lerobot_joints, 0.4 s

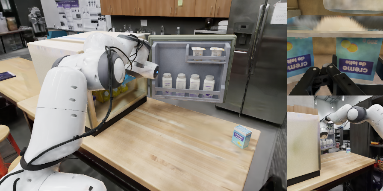R joints 19 35 -9 -80 107 103 -118, 731 393 329, 13 99 6, -99 13 1, 63. Camera -130 -322 622, 78 44 -44, 47 -88 -4
{"j1.pos": 18.7, "j2.pos": 35.4, "j3.pos": -8.6, "j4.pos": -80.1, "j5.pos": 107.1, "j6.pos": 103.3, "j7.pos": -117.6, "grip.pos": 72}

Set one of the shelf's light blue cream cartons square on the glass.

{"j1.pos": 19.4, "j2.pos": 34.1, "j3.pos": -8.4, "j4.pos": -81.8, "j5.pos": 107.7, "j6.pos": 104.7, "j7.pos": -118.4, "grip.pos": 24}
